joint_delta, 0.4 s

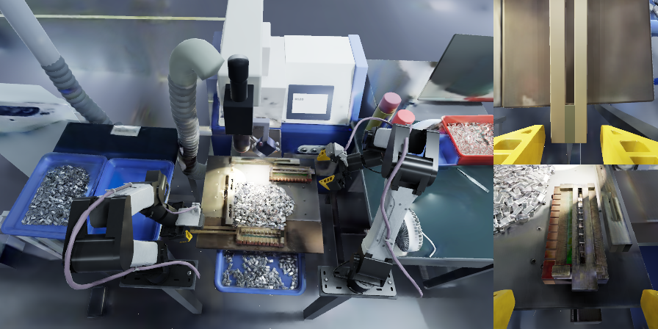R joints -12 125 76 -59 -57 -111, 352 -212 43, 2 86 -51, 100 -2 0, 89. L joints 5 74 22 -42 29 98, 137 214 5, -2 -48 -88, -100 3 1, 37. Camera -187 22 871, 55 2 -83, 4 -100 0

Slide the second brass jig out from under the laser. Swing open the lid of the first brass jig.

R500500500500500500501 L498503502501491497498
